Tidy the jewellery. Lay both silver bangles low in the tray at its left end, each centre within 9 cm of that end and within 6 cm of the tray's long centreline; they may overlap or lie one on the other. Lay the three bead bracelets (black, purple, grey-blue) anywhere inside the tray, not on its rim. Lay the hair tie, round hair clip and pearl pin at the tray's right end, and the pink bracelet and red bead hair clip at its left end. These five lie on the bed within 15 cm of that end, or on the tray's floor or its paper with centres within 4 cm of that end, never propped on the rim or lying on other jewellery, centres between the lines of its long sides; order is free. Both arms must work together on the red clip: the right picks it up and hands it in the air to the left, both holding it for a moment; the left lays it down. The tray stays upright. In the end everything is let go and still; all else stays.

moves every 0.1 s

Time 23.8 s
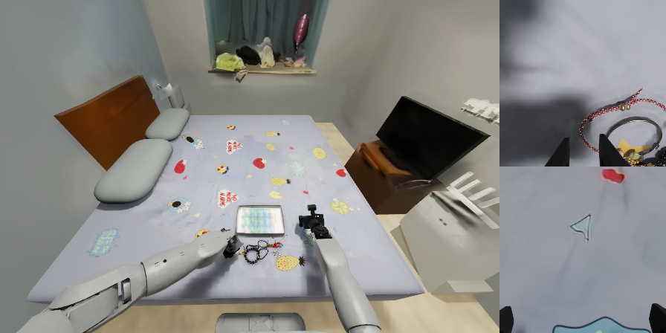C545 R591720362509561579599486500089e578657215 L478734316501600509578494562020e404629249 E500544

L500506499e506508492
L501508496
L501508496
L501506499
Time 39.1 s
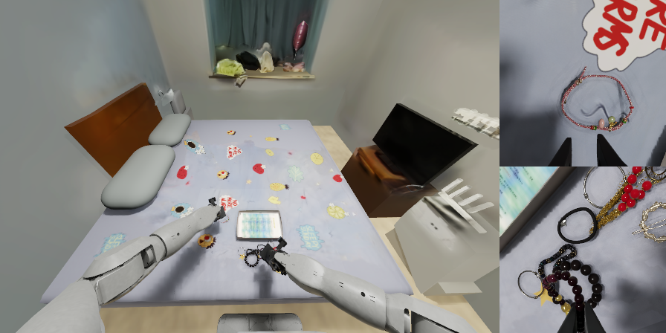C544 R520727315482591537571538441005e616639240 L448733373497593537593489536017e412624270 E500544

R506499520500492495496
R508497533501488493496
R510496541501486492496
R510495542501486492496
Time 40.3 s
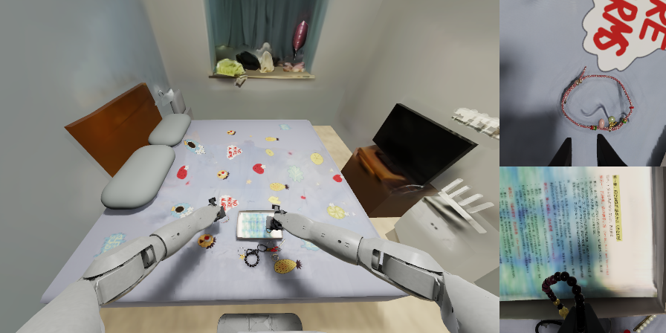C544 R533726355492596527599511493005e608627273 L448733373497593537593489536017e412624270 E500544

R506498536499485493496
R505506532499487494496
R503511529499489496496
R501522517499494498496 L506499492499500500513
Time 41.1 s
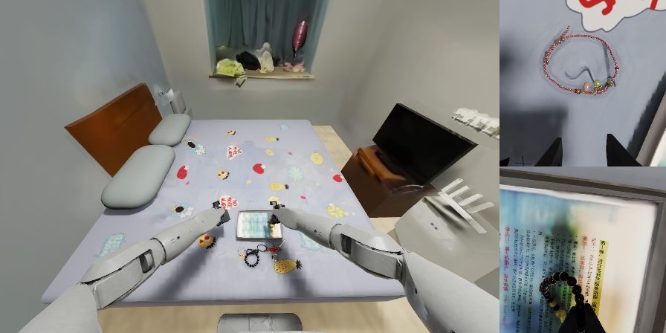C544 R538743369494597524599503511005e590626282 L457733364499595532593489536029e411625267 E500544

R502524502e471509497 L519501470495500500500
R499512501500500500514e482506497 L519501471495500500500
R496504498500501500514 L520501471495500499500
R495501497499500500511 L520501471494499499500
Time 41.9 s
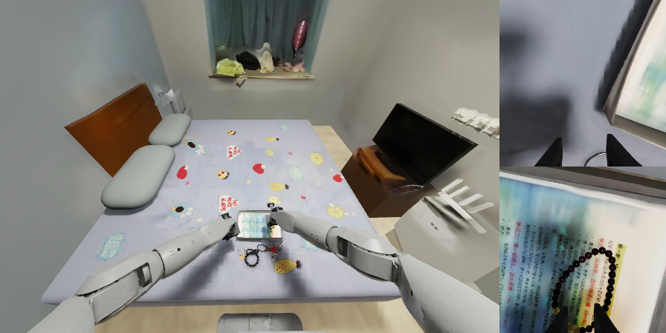C544 R535743367494596527598501520017e590627281 L473734342500599517592494538029e410629261 E500544

R513464501507486494500 L520501470494500500500
R525469495508485492500 L521501471495500500500
R530477487508485492500 L523500471495500499500
R533487480506486493500e544492483 L524501470494500498500
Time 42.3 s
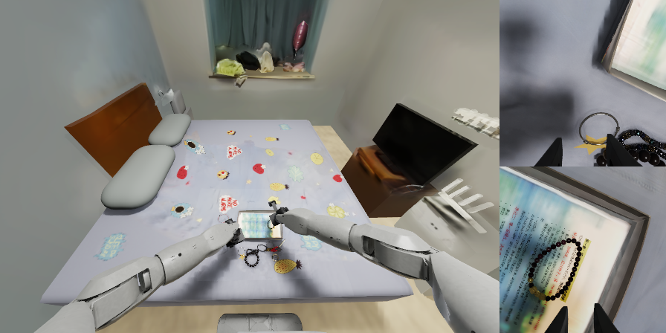C544 R543731366497593538591487539017e607620281 L479734331500600510592496539029e411630258 E500544

R534495476505487493500e539496478 L524501469494500499500
R535501471504489494500 L522503469495500500500
R534501471504488493500 L523504470495500499500
R533498475505488493500 L521506475500500498500
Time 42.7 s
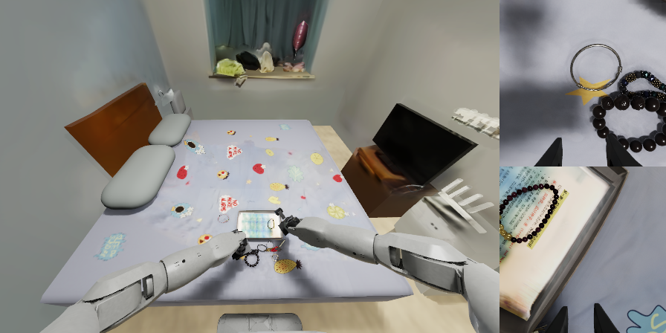C544 R555731355498590544581475554017e621618274 L488738316501600502592499540029e412632257 E500544

R531495480505489493500e529495477 L516503489506500498500
R521495489503494496500e518501479 L511500498506500498500
R518499487502496497500 L505504494
R516504481501494495500 L502507493
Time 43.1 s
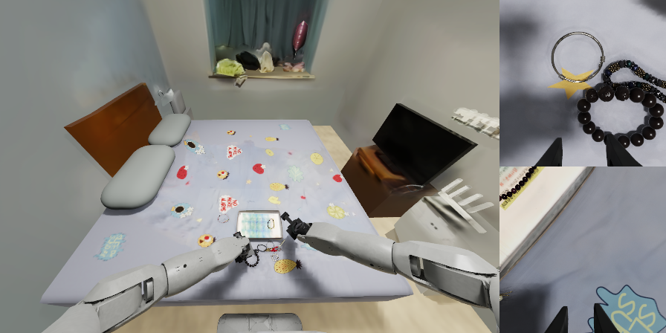C544 R564728351500587549573467560017e630616267 L492739315503600508592495539029e413633256 E500544

R513500485502494496500 L502506495
R512498490502495497500e511500485 L502505497
R512498494501497498500e508503485 L502504498
R511503490500498498500 L501504499
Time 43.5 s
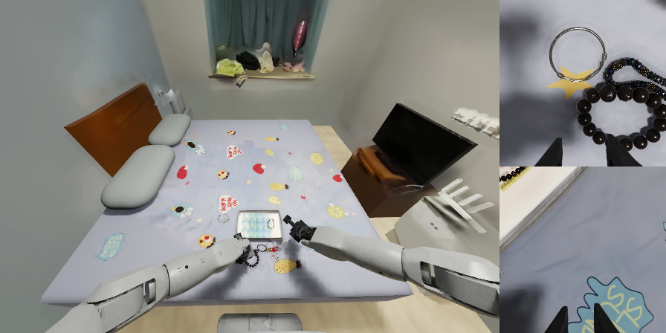C544 R567727349499585552568462563017e633616263 L492741315503600508592494540029e414634255 E500544

R508505487499498498500 L501504498e501497505
R507502490500497498500 L501504498e501497505
R507500493501497498500 L500504500
R508499494501498498500e505501490 L501500509
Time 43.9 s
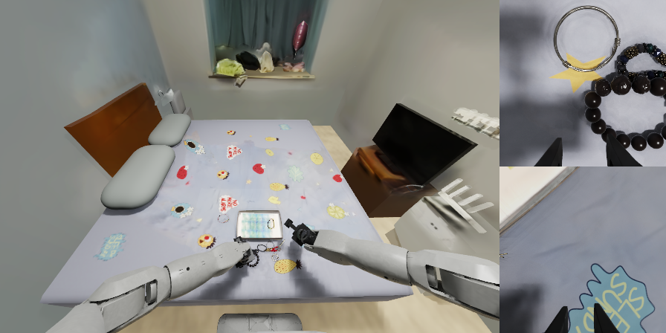C544 R569728346500585553564460565017e635616262 L492744311502600506592495539029e414634255 E500544

R507499495501498498500e504502490 L501499508
R505503493 L501498506
R503504493 L501496505
R501502496 L501496505
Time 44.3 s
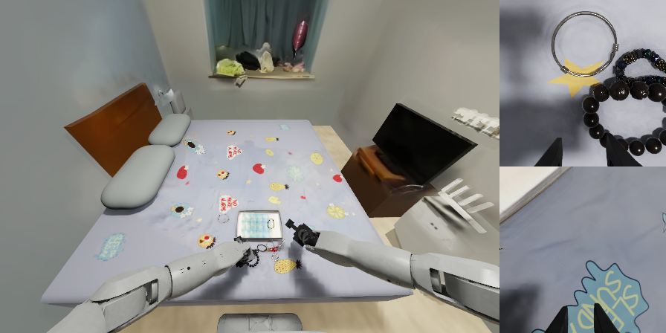C544 R570727346500584554563459565017e636616260 L492745312502600507592495540029e415634255 E500544

R501501498 L501496505
R501501498 L500497505
R501501498 L500498503
R501501498 L501498501
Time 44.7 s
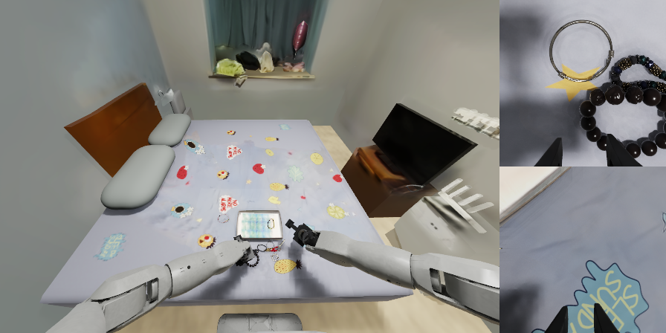C544 R570727345500584554563458565017e636616260 L492744313502600507592495540029e415634256 E500544

R501501498
hold
hold
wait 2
L502502501501497500500
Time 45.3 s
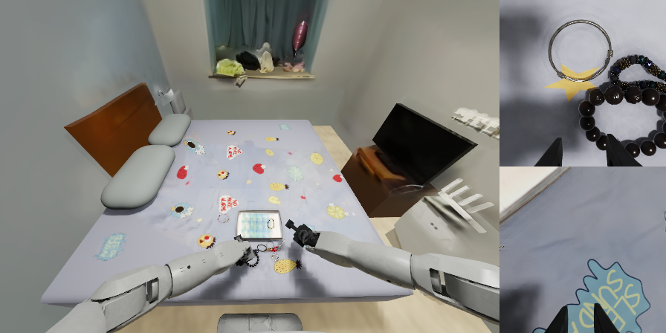C544 R570728345500585553563459566017e636616259 L492744314502600508592495540029e415634256 E500544

L504504501501495500500
L505505498500495499500
L503506496
L500510493
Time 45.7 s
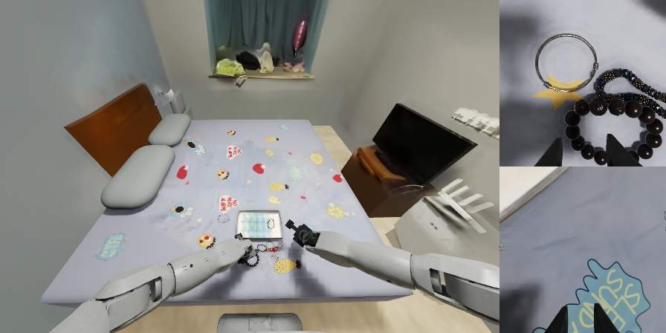C544 R570728345500585553563459566017e636616259 L494745317503599510590493544029e417634257 E500544

L498511492
L500510492
L501510493
L501510492
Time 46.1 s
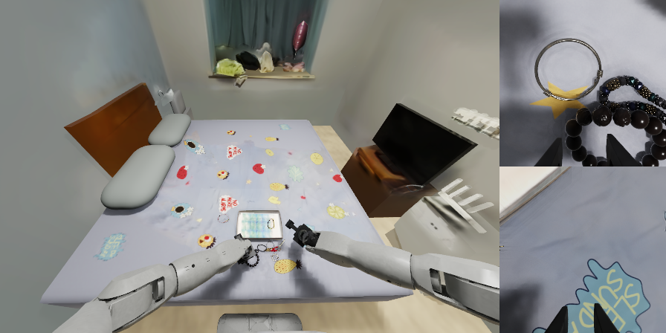C544 R571728345500585553563459566017e636616259 L493747317503599510589493545029e418635257 E500544

L500510491
L499511491
L499511492
L500510492
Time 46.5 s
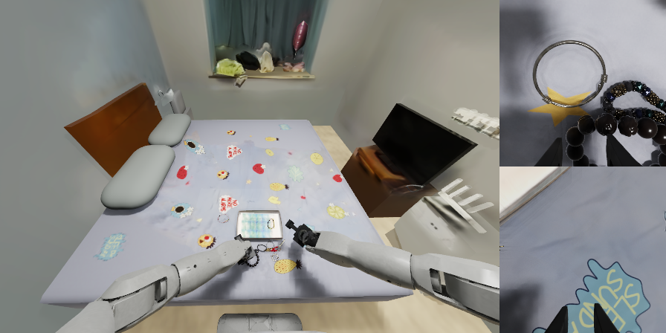C544 R571728345500585553563459566017e636616259 L493750317503599510589493545029e420636256 E500544

L501510492
L501510491
L500511491
L499513491
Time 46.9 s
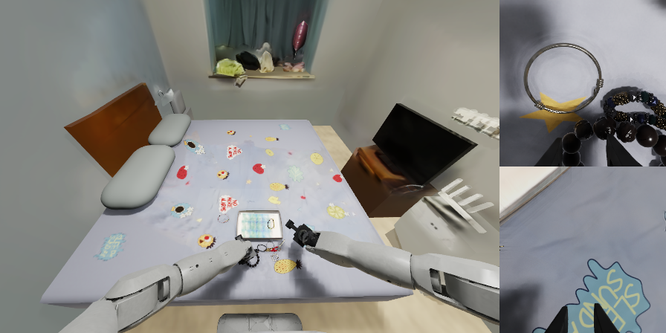C544 R571728345500585553563459566017e636616259 L494751317503599510589493545029e421637257 E500544

L500500500500500500500
L500500500
L499501498
L500502497
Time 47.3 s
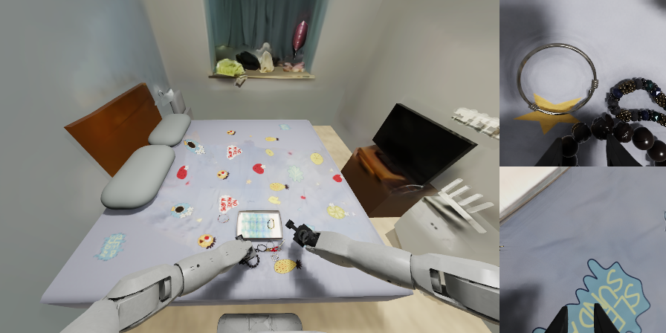C544 R571728345500585553563459566017e636616259 L495752318503599510589492544029e422637257 E500544

L497503496
L497503496
L497503496499500500470
L498503496499500500470
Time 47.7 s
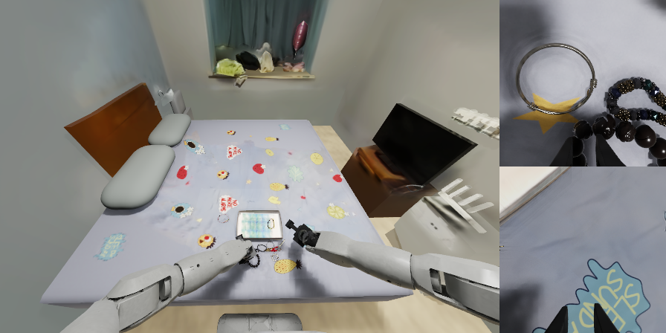C544 R571728345500585553563459566017e636616259 L494752318503600509590493544008e422637257 E500544

L498503497500499501484
L500502499
L500502499
L500502498
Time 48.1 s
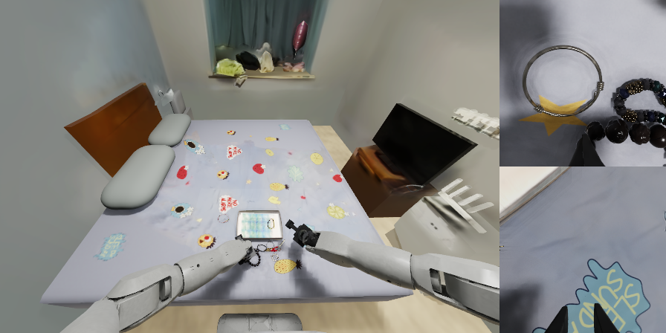C544 R571728345500585553563459566017e636616259 L494752318502600509589494544000e422637257 E500544

L500496498
L500490498
L500481499502500498500
L500473499504500498500
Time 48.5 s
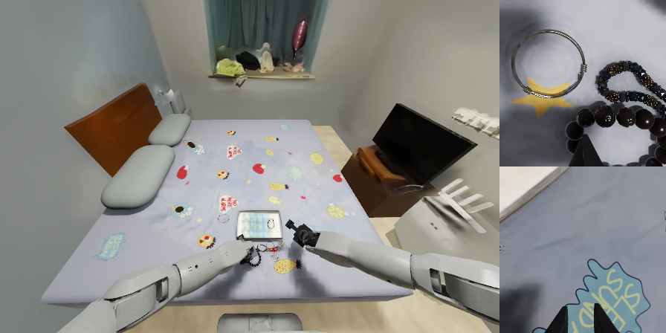C544 R571728345500585553563459566017e636616259 L497747317505599511589490544000e419636256 E500544

L495471498507500498500
L494471499510500497500
L495471498511500497500
L496472496511499496500
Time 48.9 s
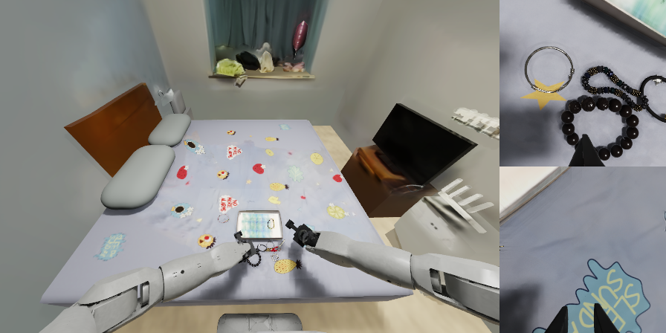C544 R570728345500585553563459566017e636616259 L496734319508596527589481542000e409632254 E500544

L498473493510500496500
L497474492510500496500
L497478494508500497500
L497483493506500498500
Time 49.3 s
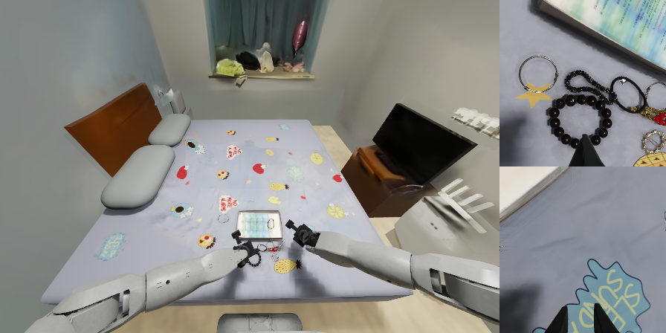C544 R570728345500585553563459566017e636616259 L495723319513591540588471538000e402629250 E500544

L498492494503500499500
L499499494
L500502494
L500502494
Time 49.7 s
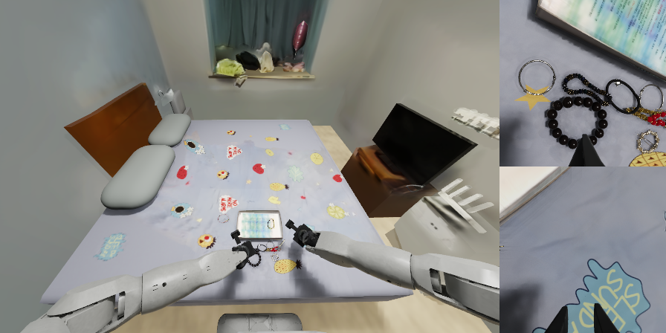C544 R570728345500585553563459566017e636616259 L495721319514590542587469537000e401628249 E500544

L500502494
L500502496
L499501498
hold
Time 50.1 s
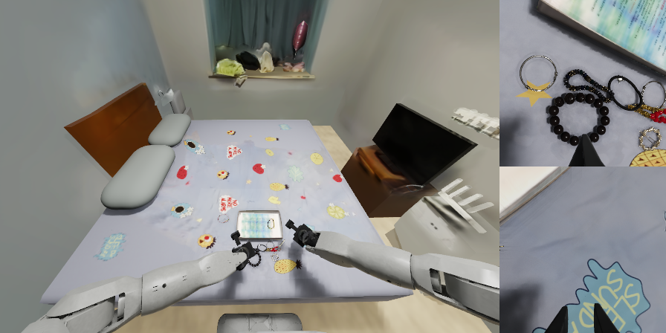C544 R570728345500585553563459566017e636616259 L495722318514590542587469537000e401628249 E500544

hold
L500511498495500502535
L501522496489501504535
L502530497485501506525
L509529499485501505506
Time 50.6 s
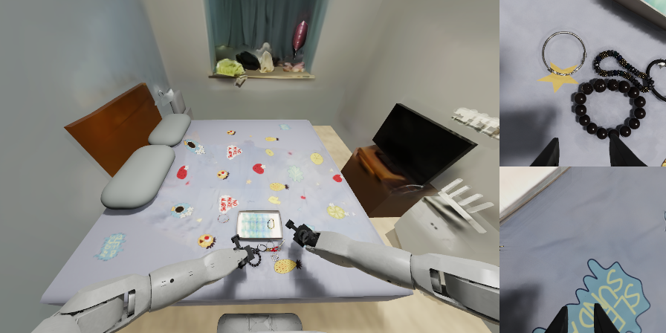C544 R570728345500585553563459566017e636616259 L493734313508597525589482541033e406631250 E500544

L510514506492501502500
L507511508494501502500
L504513505492501503500
L500515505492500504500
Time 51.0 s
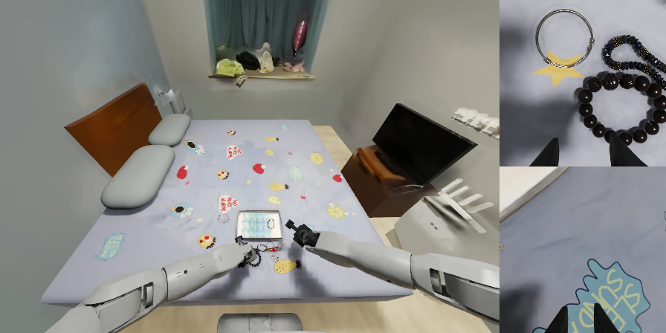C544 R571728345500585553563459566017e636616259 L495741313505599512590491542033e413634254 E500544

L503507507496500502500
L506504506498501501500
L504505506
L501506506
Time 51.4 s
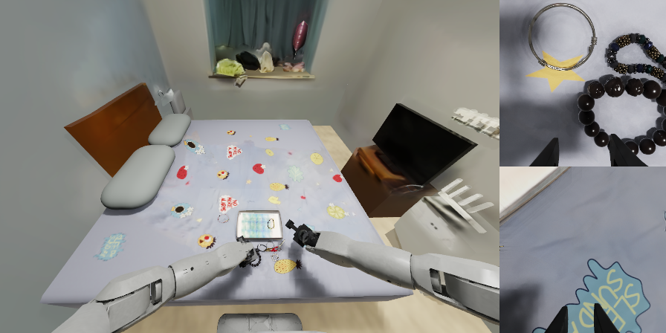C544 R571728345500585553563459566017e636616259 L496745312503600508591494542033e417635256 E500544

L501502506500500500500
L501502506
L502503505
L502504505
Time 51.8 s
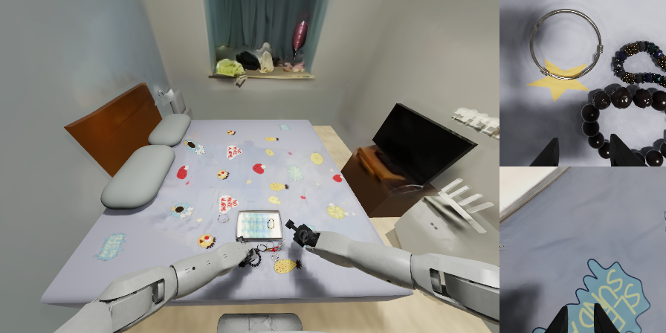C544 R571728345500585553563459566017e636616259 L495747313503600508591494542034e418636256 E500544

L503503504
L502501503
L502499503
L502498504
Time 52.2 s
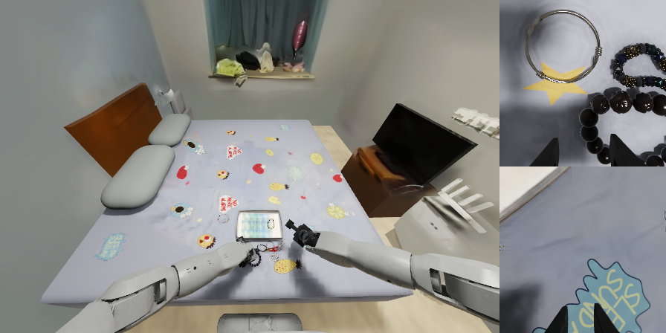C544 R571728345500585553563459566017e636616259 L496749313503600508591494542034e419636256 E500544

L502498504
L502497503
L502497503
L501498502
L501498502
L501498502
L500498502
L500498502
L500498502
L499499502
hold
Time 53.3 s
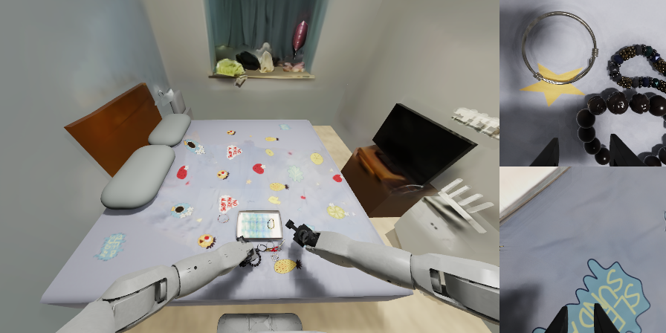C544 R571728345500585553563459566017e636616259 L496748314503600508591494542034e420636256 E500544

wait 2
L501502500499496500500
L502504500499493500500
L503507499499494500500
L503509496
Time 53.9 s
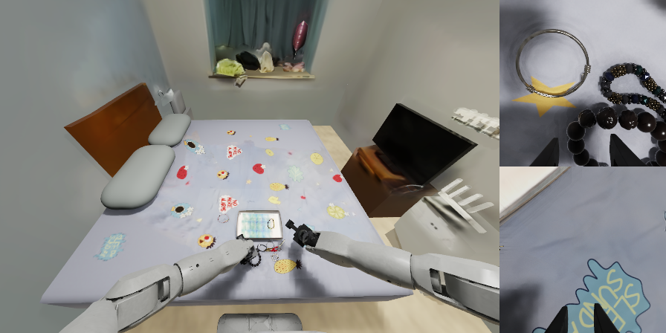C544 R571728345500585553563459566017e636616259 L496749317503600509588493547034e422637257 E500544

L501512493
L500513492
L500509491
L500506491
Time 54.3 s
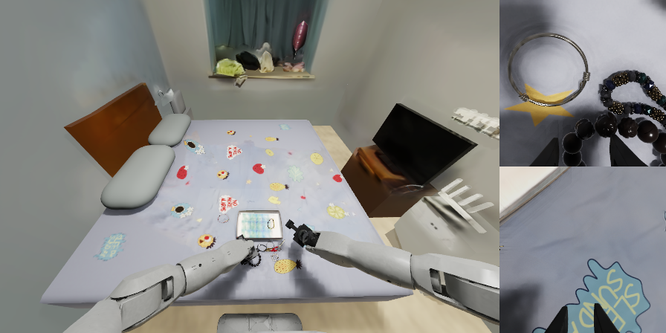C544 R571728345500585553563459566017e636616259 L497751317502600509588493548034e424637257 E500544

L499505491499500500466
L499505490499500500466
L498505490499500501481
L499505491
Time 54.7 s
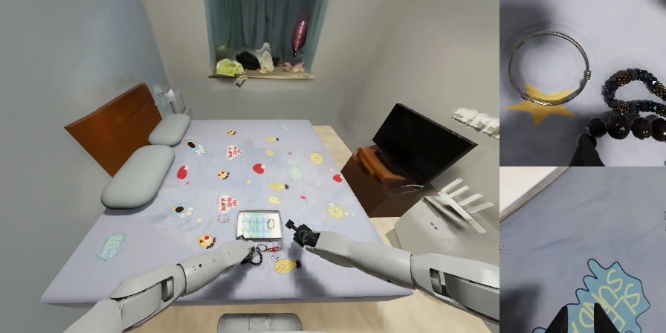C544 R571728345500585553563459566017e636616259 L497751317502600509588494547000e424637257 E500544

L499504491
L500503493
L500496495
L500489499
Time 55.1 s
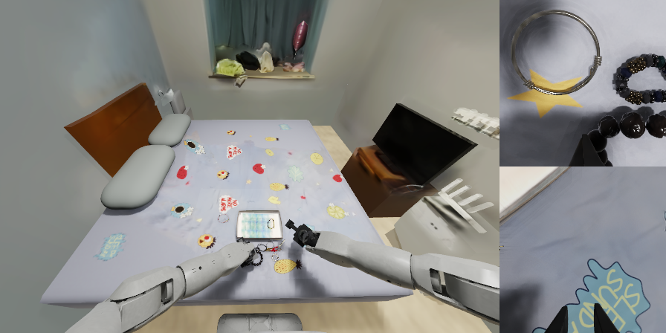C544 R571728345500585553563459566017e636616259 L497752314502600508588494547000e423638255 E500544

L501477503502499499500e487497493
L499470504504499498500e481495492
L496469503508500497500
L494470500510500497500
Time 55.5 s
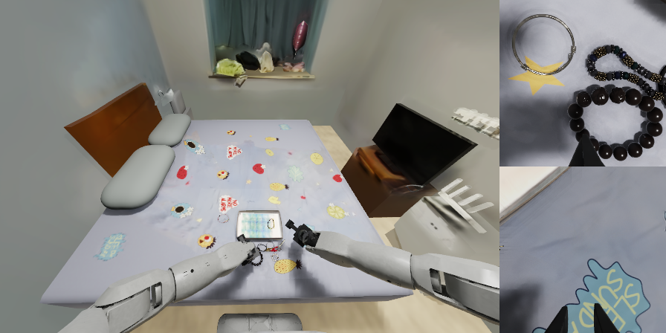C544 R571728345500585553563459566017e636616259 L499742316506599514588488547000e418636253 E500544

L494470499511500497500
L496470500511500497500
L497469501511500497500
L498469501511500496500
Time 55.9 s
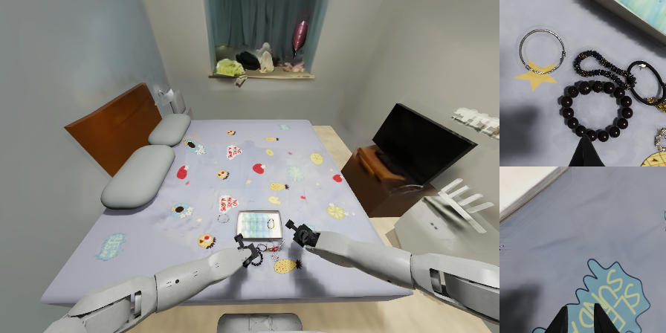C544 R570728345500585553563459566017e636616259 L498729316511594532587475544000e407633249 E500544

L498474500509500496500
L497479500507500498500e484489500
L497488500504500499500e491492503
L498493503
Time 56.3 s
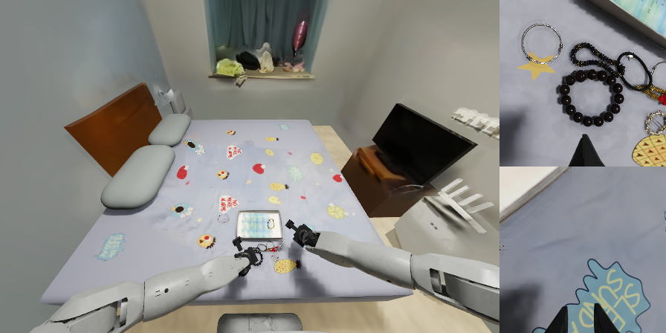C544 R570728345500585553563459566017e636616259 L498725312514592537586470541000e402630247 E500544

L499492511
L500492511
L500493508
L500494508
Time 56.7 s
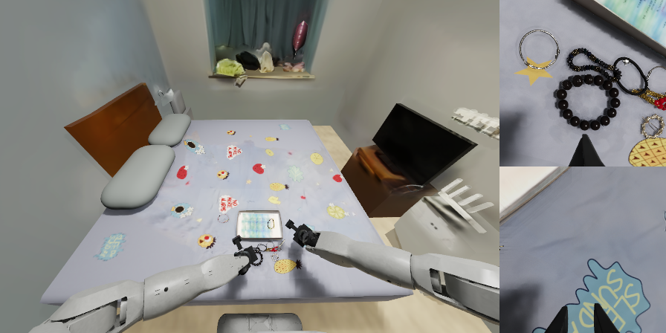C544 R570728345500585553563459566017e636616259 L498724313514591538586470541000e402630247 E500544

L500495507
L499497504
L499498502
hold
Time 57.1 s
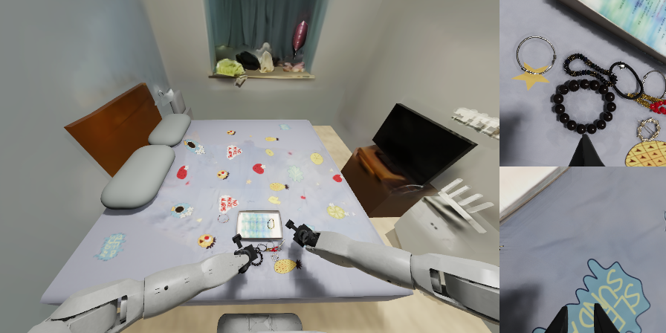C544 R570728345500585553563459566017e636616259 L498723315514591539586469541000e402630248 E500544

hold
L501508500496499501535
L502517499492499503535
L503525499489499504525
L509527499488499503506
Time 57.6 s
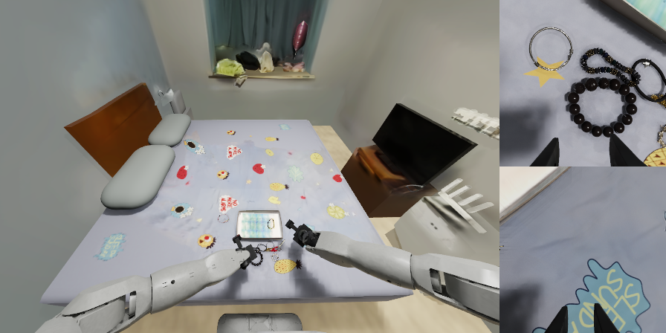C544 R570728345500585553563459566017e636616259 L497731314510595528586478546033e407632250 E500544

L510528499487498503500
L508527500488498504500
L506517501493499503500
L506513501494500502500
